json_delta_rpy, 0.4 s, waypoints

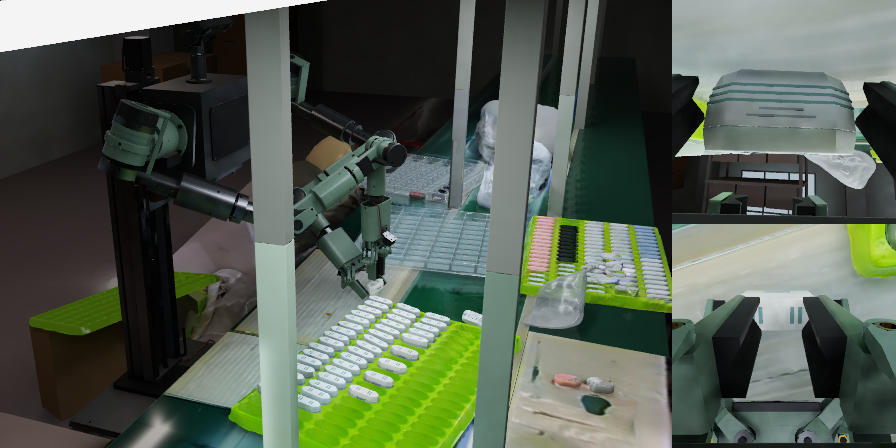R 433 16 70, 2 1 -100, -27 -96 -1, 22. L 429 21 12, 75 -21 -63, 27 96 0, 74. Camera 938 -1677 846, -32 88 -34, 94 34 0

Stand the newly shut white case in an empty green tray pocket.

{"right": {"position": {"x": -0.1, "y": -0.1, "z": -0.1}, "grip": 0.34}, "left": {"position": {"x": -8.2, "y": 2.5, "z": 7.5}, "rotation": {"roll": 0.0, "pitch": -0.1, "yaw": 0.1}, "grip": 1.00}}
